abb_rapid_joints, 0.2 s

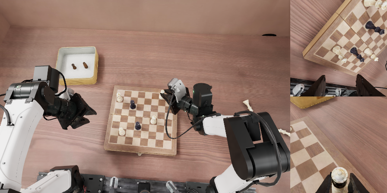R joints 15 101 32 39 -35 -18, 365 -58 74, 55 72 -42, 79 -61 -2, 15. L joints 6 71 59 -74 29 -36, 213 199 171, 13 -46 -88, 66 -62 43, 36. Camera 2 -6 809, 42 3 -90, 7 -100 0
T_ROB_R: MoveAbsJ [14.7,101.5,32.1,39.4,-34.6,-18.2], vmax, fine, tool0;
T_ROB_R: g_MoveTo 15.3;
T_ROB_L: MoveAbsJ [6.3,70.5,59.1,-74.3,28.7,-36.2], vmax, fine, tool0;
T_ROB_L: g_MoveTo 36.0;

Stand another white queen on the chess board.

T_ROB_R: MoveAbsJ [14.6,101.5,32.1,39.6,-33.3,-18.1], vmax, fine, tool0;
T_ROB_R: g_MoveTo 0.4;
T_ROB_L: g_MoveTo 35.8;
